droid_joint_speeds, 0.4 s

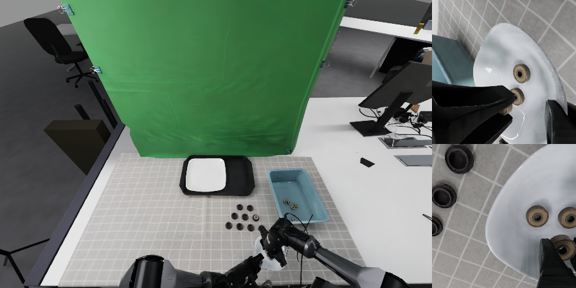R joints 41 74 -43 2 64 105, 141 -163 105, -3 2 -100, -90 -43 2, 20. L joints -88 101 -50 95 22 -26, 106 -124 83, 40 -63 -66, -37 55 -75, 3. Camera -48 33 923, 69 1 -72, 0 -100 -2

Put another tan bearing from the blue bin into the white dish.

[0.05, 0.03, 0.08, 0.00, -0.11, 0.04, 0.91, 0.00, 0.00, 0.00, 0.00, 0.00, 0.00, 1.00]
